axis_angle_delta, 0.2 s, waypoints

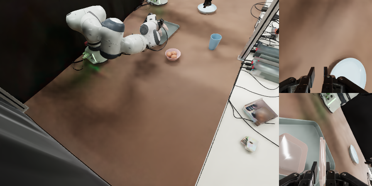R 295 -34 109, -8 90 -44, 42 43 80, 20. L 514 403 128, -33 25 -91, -49 78 39, 22. Camera 853 -1124 863, -36 44 -82, 83 55 -8

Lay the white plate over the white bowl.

right gripper: 0.0
left position: 2.6 2.7 -0.7; rotation: 0.89 -0.06 -0.44 5.5; gripper: 2.2
